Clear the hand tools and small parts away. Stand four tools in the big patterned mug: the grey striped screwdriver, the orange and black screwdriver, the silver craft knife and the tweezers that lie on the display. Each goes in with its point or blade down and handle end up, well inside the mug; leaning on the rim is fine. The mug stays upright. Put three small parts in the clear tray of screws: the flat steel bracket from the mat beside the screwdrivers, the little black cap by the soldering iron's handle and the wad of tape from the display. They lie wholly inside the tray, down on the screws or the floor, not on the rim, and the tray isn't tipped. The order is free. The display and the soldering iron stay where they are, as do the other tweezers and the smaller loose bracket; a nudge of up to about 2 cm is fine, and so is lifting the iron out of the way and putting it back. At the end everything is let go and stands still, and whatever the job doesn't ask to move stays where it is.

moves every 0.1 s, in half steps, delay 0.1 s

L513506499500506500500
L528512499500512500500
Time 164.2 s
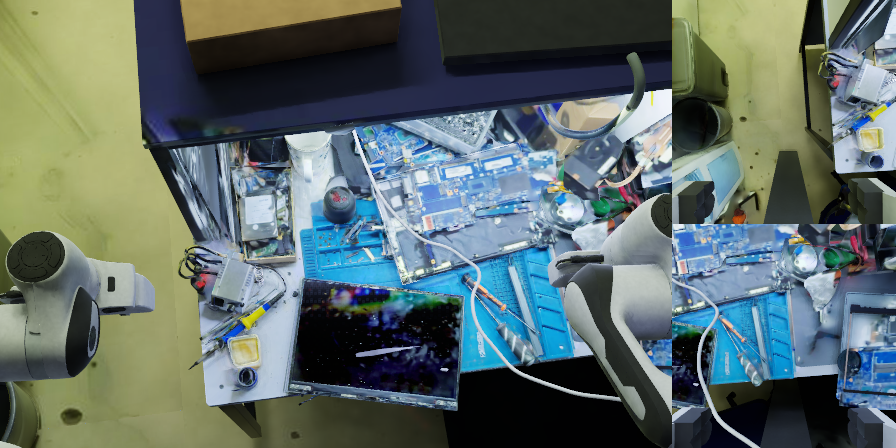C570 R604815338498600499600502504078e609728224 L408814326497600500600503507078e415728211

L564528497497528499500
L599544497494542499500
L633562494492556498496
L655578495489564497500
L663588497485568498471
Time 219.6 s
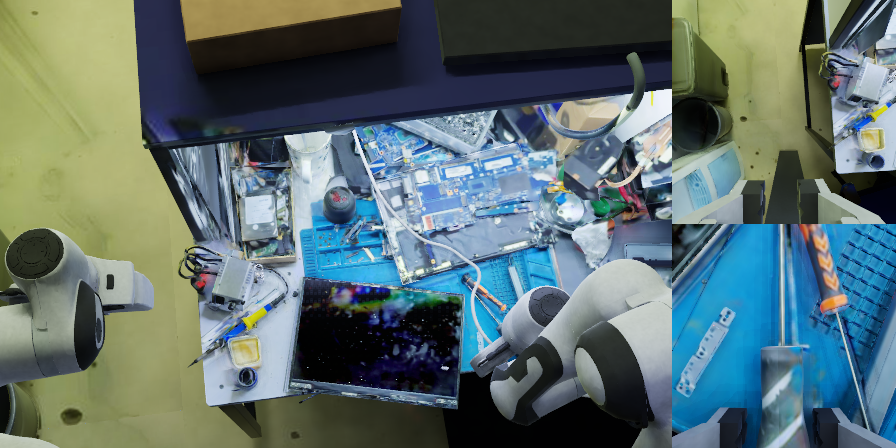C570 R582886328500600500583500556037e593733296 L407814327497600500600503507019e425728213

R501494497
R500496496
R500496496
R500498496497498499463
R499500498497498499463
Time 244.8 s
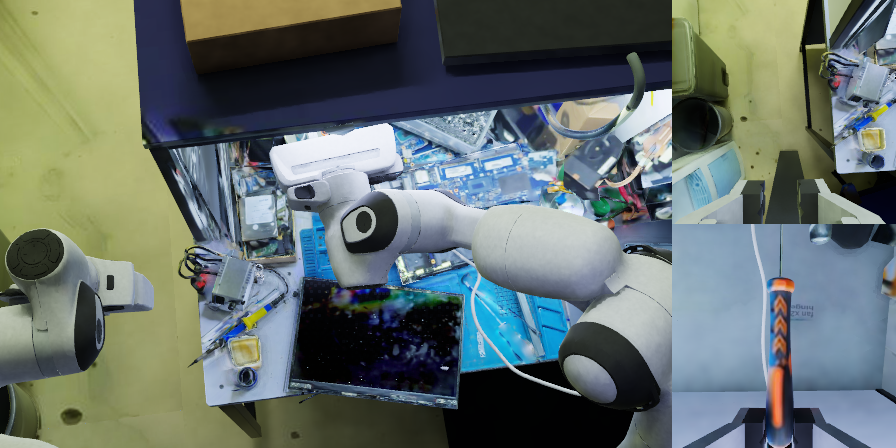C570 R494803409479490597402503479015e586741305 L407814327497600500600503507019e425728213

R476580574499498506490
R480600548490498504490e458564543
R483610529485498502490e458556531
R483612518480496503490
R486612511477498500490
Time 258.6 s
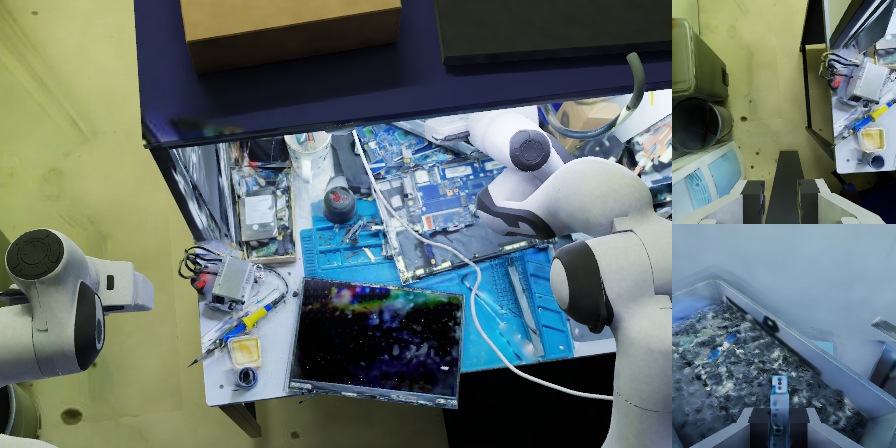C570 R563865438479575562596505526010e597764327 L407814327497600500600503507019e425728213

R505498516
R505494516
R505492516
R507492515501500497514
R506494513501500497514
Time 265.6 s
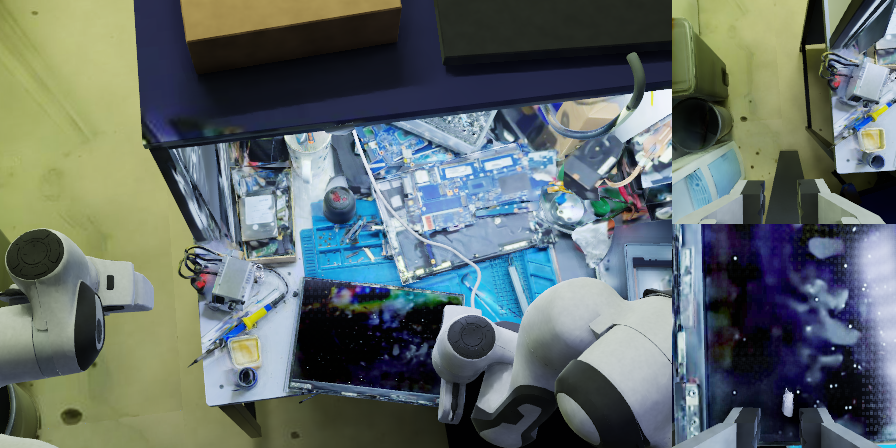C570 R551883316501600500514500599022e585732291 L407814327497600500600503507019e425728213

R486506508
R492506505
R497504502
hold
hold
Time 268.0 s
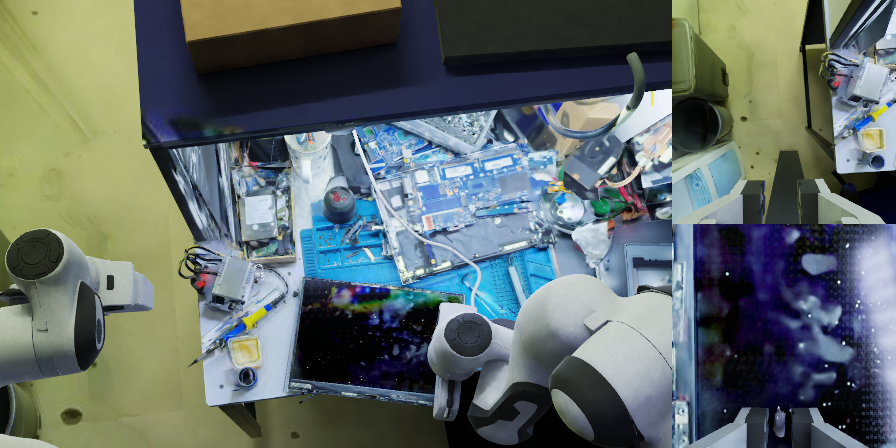C570 R549884317500600500514500599014e584733292 L407814327497600500600503507019e425728213

R503500498500498500495
R503500498500500500495
R503500498500500500495
R503500498500500500495
R502500499500500500495
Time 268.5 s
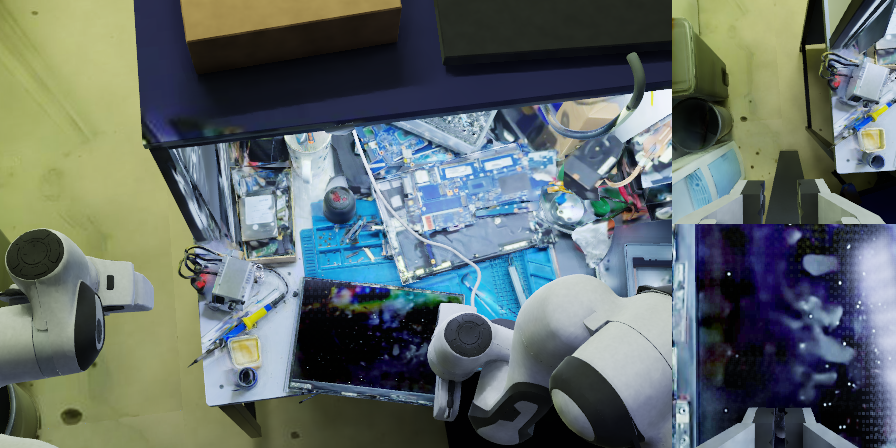C570 R549884317500600500513500599006e584733292 L407814327497600500600503507019e425728213

R502500499500500500508
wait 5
R498488501
R498478501503500501500
R502438511511506507500
R507402522521512511500
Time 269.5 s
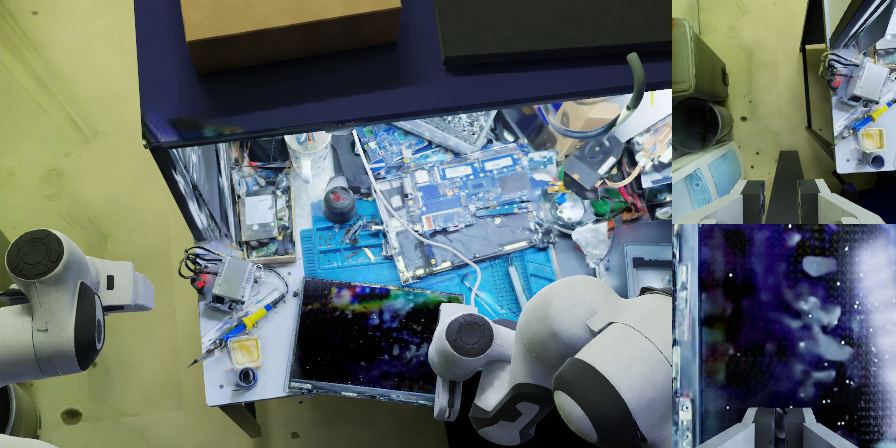C570 R549883317499600501513499599006e586732290 L407814327497600500600503507019e425728213

R514370553529532520500
R522350576536550527500
R532362607535564533500
R539380629531570535500
R540416650522572536500
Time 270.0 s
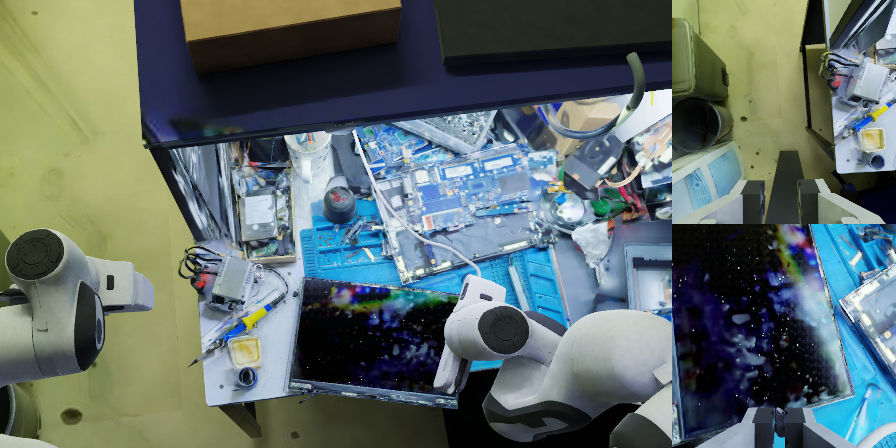C570 R551861331487597522536484592006e597724274 L407814327497600500600503507019e425728213

R536444666515570535500
R525470680510564534500
R516486695507560533500
R508506705504554533500
R501522712504550533500
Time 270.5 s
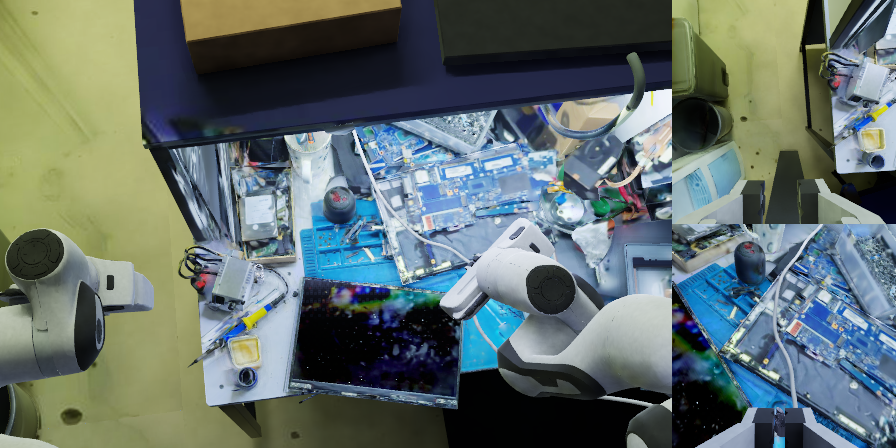C570 R560846360480589542572485568006e602724274 L407814327497600500600503507019e425728213

R493534715505544535500
R485540717505540535500
R482544712508536535500
R480544709510534534500
R472542697513528532500
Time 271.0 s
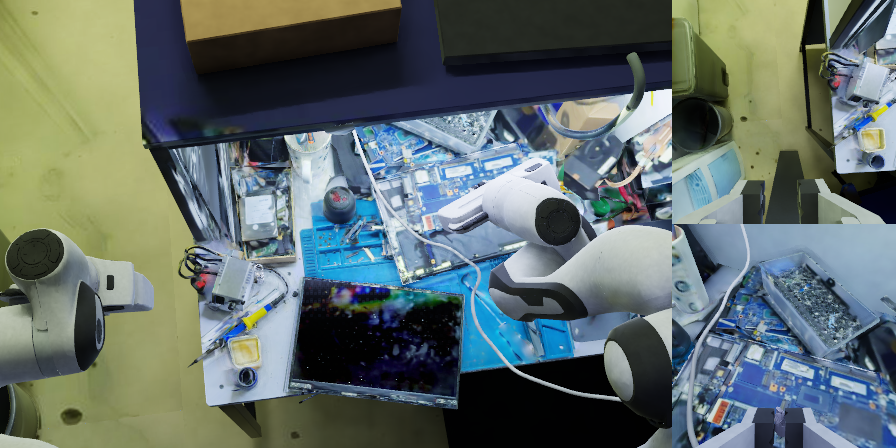C570 R562846394476581553588495547006e601732297 L407814327497600500600503507019e425728213

R469540687514524529500
R464538672514518526500
R465536659514516522500
R465534644513512518500
R464532631512508516500
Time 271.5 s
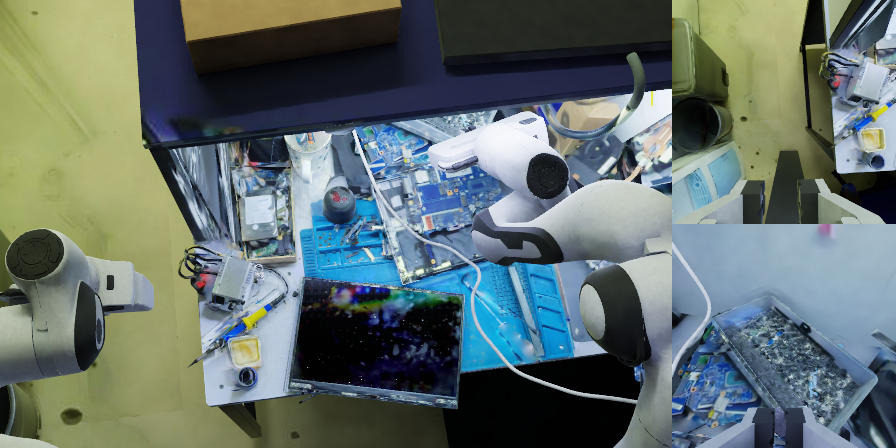C570 R560849423473573563593503537006e600747315 L407814327497600500600503507019e425728213

R463540615507508512500
R462550602505508508500
R469564586497510502500
R470576573489512497500
R476578555484512493500
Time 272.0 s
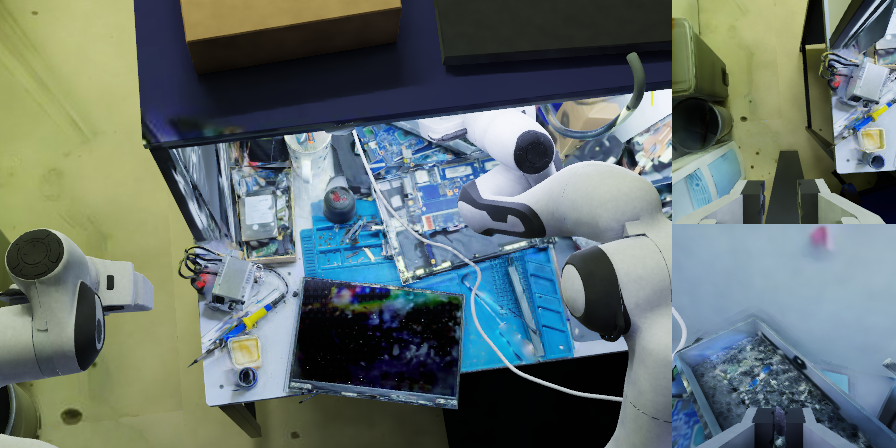C570 R557853438472569567594503535006e598758324 L407814327497600500600503507019e425728213

R477572543483512492500
R481558531487512494500
R484548524488510496500
R487536520490510499500
R488528519492508503500
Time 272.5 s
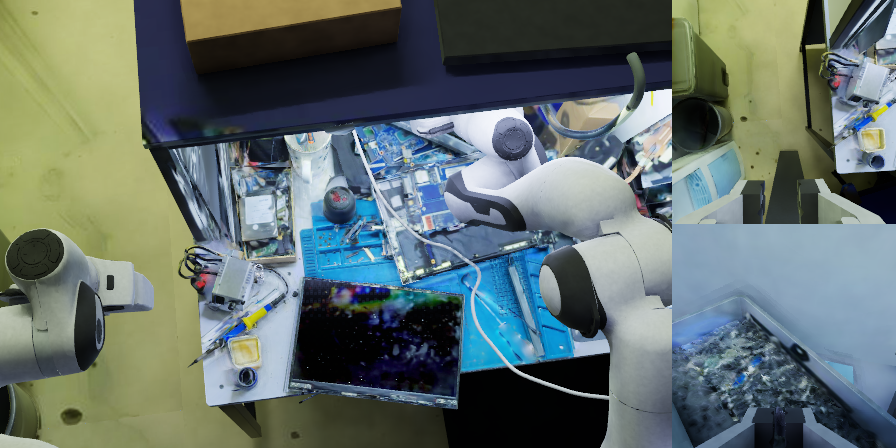C570 R555861442479575563595499532006e593764327 L407814327497600500600503507019e425728213

R490524518495508503500
R491524515495508503500
R491524515495508503518
R488524515495506503518
R487522513498504504511
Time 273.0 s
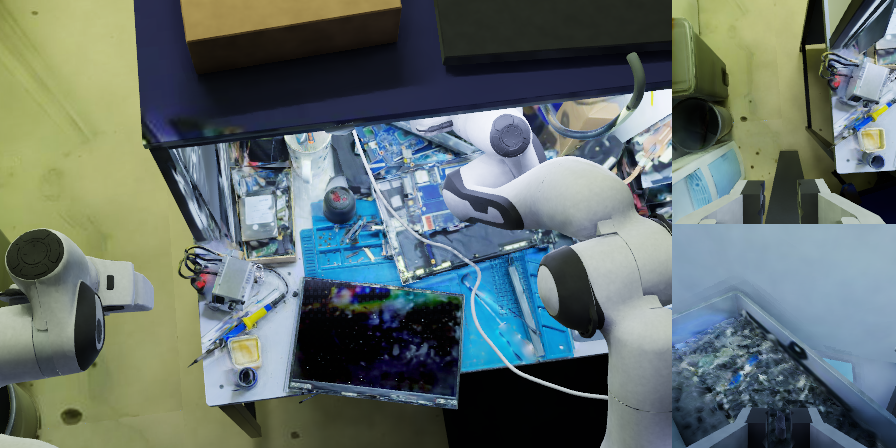C570 R555862443481576562595500530019e593765327 L407814327497600500600503507019e425728213

R489516512
R495508508
R499502506
R501496502
R502492499
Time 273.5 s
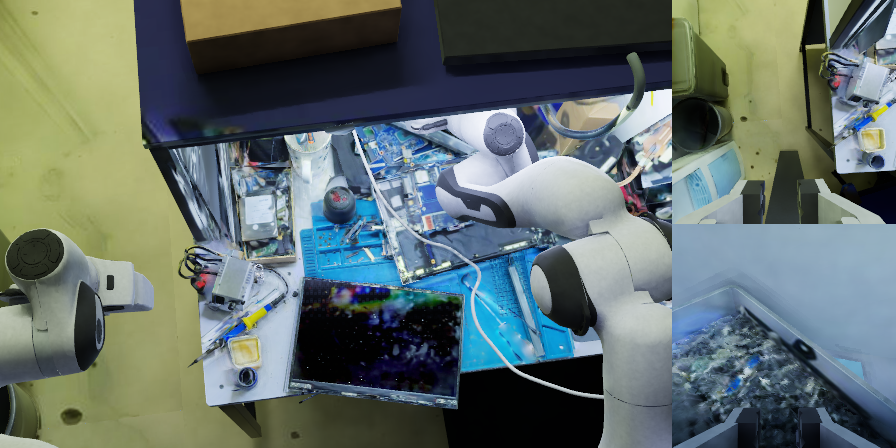C570 R553866445480576561596501529021e591768328 L407814327497600500600503507019e425728213

R502494496
R503496493
R503496493
R503496493
R503496493
R503496493
R503496493
R503496493
R503498493
R503498493
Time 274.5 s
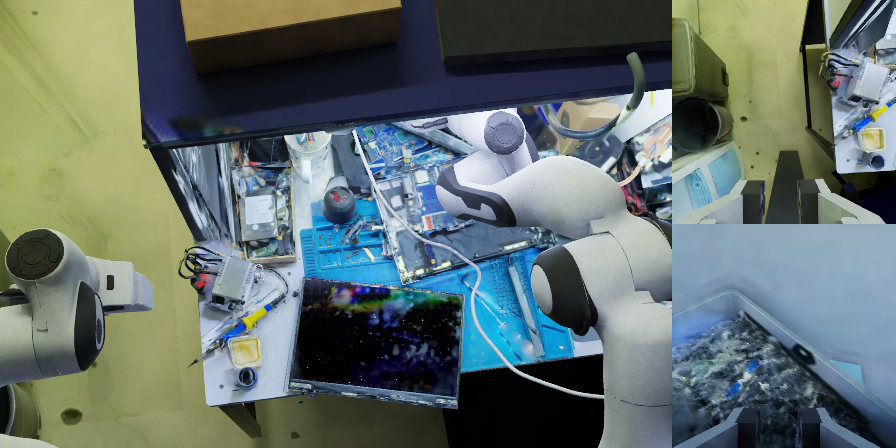C570 R554865445480576562596502529021e592768329 L407814327497600500600503507019e425728213

R501500494
R501500494
hold
hold
hold
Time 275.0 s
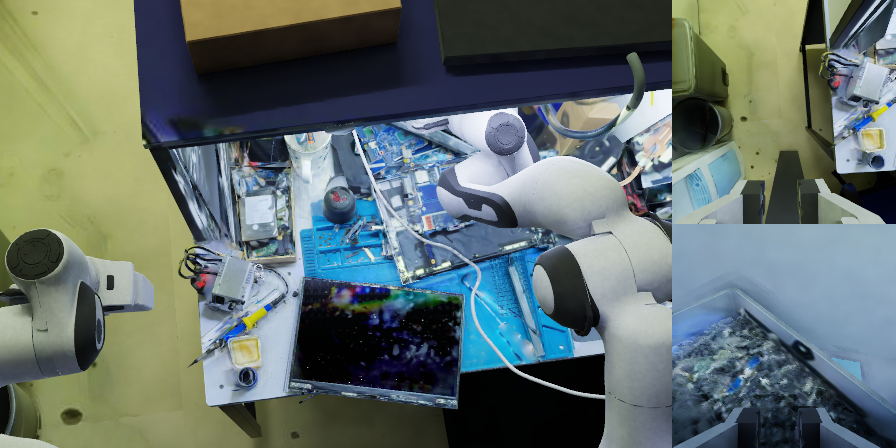C570 R554865444480577561596502529021e592767328 L407814327497600500600503507019e425728213

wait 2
R500492500504498500500
R500482500507496500500
R505460482514494503500
R511440465519492504500
R516438419511488498500
R517442381499486491500
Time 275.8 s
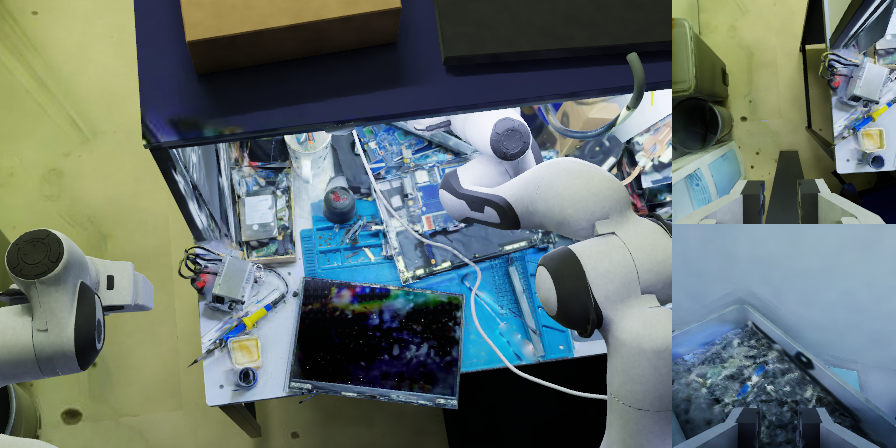C570 R554860442477573565595502531021e592763326 L407814327497600500600503507019e425728213

R503460342484480479500
R486470320476476473500
R458484312471470469500
R435490317470464467500
R412496329474460469500
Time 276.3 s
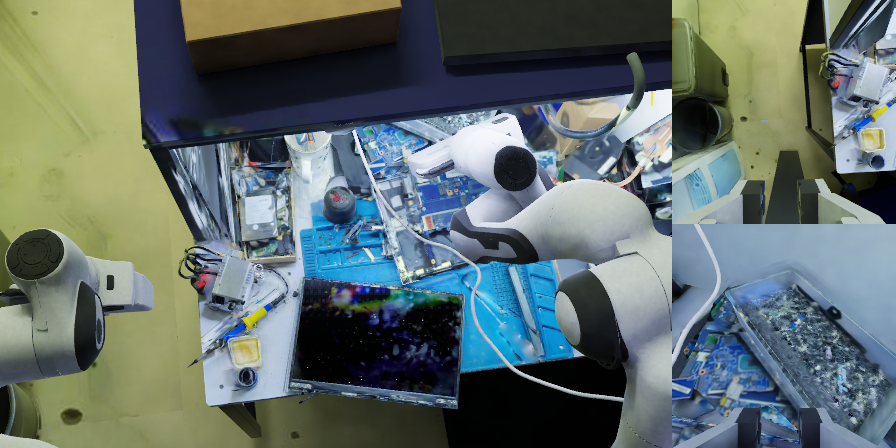C570 R550855416478582553589494545021e593746313 L407814327497600500600503507019e425728213

R398500345477456472500
R386506359481454474500
R379512371484452475500
R373518384485452476500
R367522392488450477500
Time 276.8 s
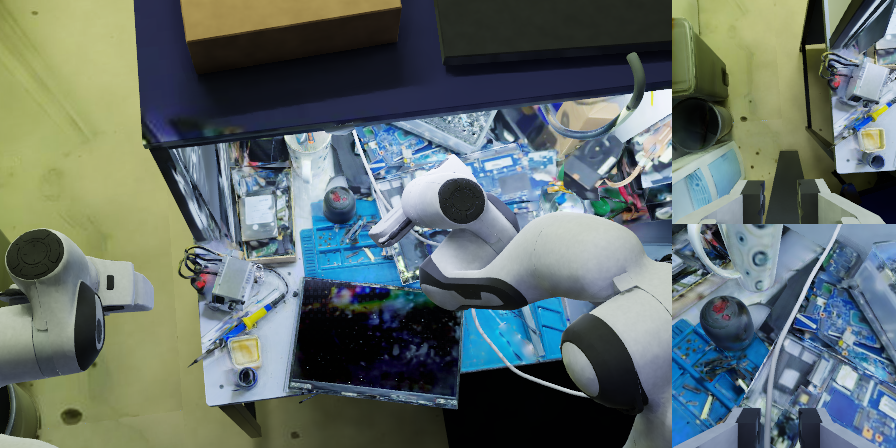C570 R529856385481592533570490570021e589737302 L407814327497600500600503507019e425728213

R363528402489450479500e446516496
R358532412489450479500
R353544427487452480500
R347556437486454481500
R353578453484456482500
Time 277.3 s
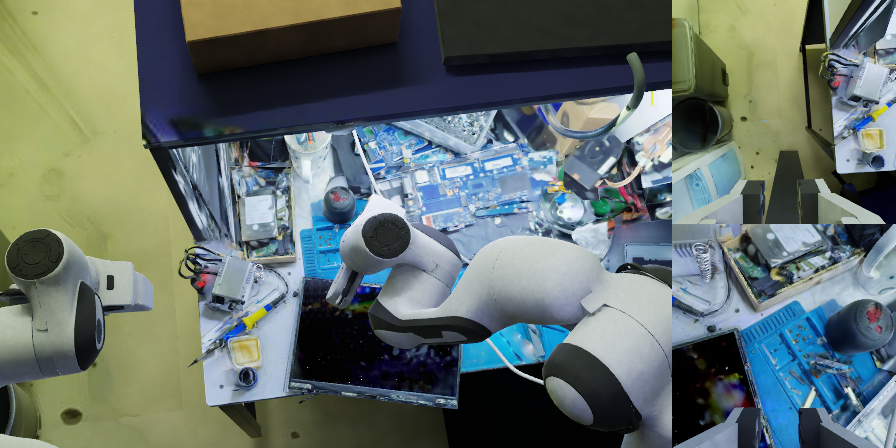C570 R505859362487597519541488591021e581738299 L407814327497600500600503507019e425728213

R360594465481460481500
R385606482479466482500
R402612495479472482500
R431596510483482487500
R448578519487488491500
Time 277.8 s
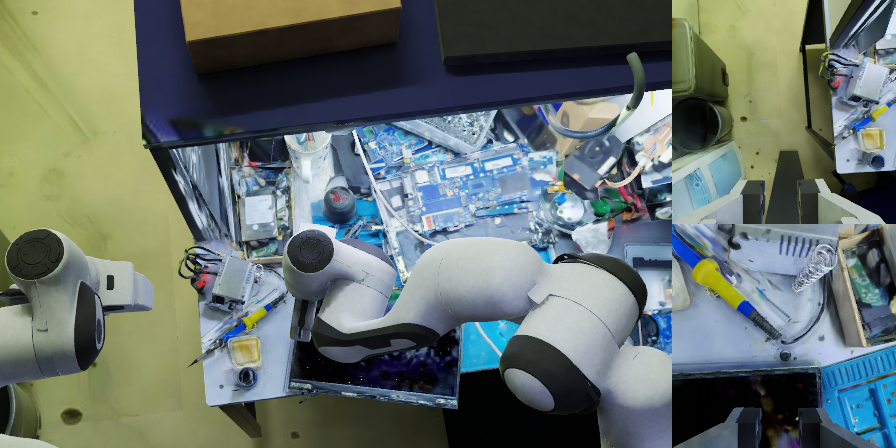C570 R486872350497600505515496599021e570749305 L407814327497600500600503507019e425728213

R463552523492496495500
R472530523
R477518519
R479512516
R478512514
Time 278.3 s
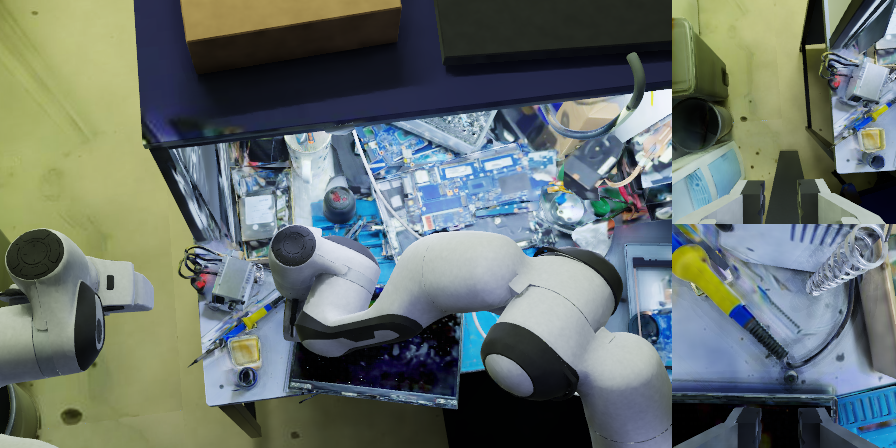C570 R483879351500600500511500599021e567756310 L407814327497600500600503507019e425728213

R480512513
R482514513
R486512511
R492510510
R497506507
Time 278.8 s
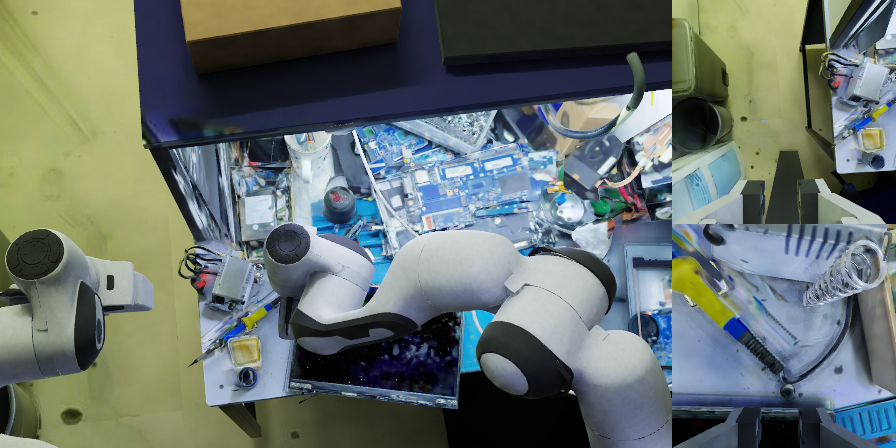C570 R481880352500600500511500599021e565758310 L407814327497600500600503507019e425728213

hold
R502496499
R502494499
R503494498
R503494498
R503494498
R503494498
R503494498
R503494498
R503494498
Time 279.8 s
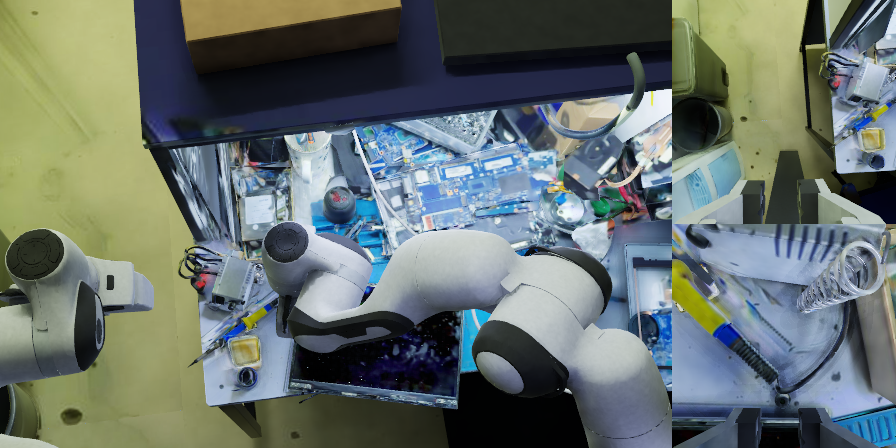C570 R480881353500600500512500599021e565760311 L407814327497600500600503507019e425728213

R505496497
R505498497
R505500497
R505502497
R505502497
R503500498
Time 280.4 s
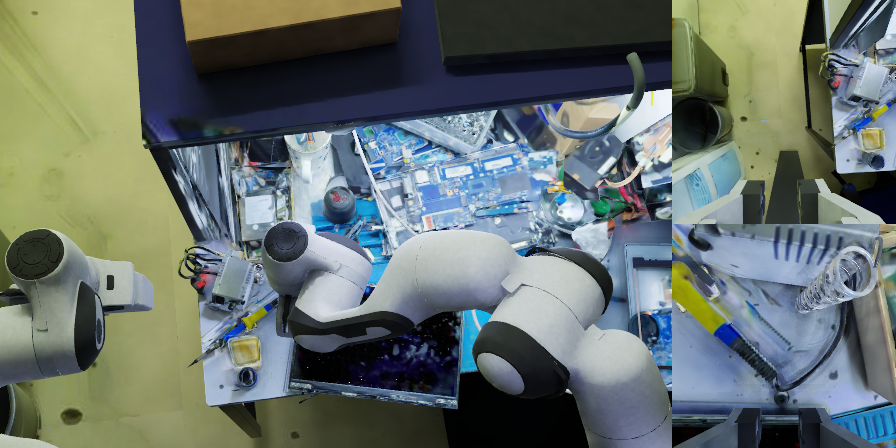C570 R480881353500600500512500599021e565759311 L407814327497600500600503507019e425728213

hold
hold
hold
hold
hold
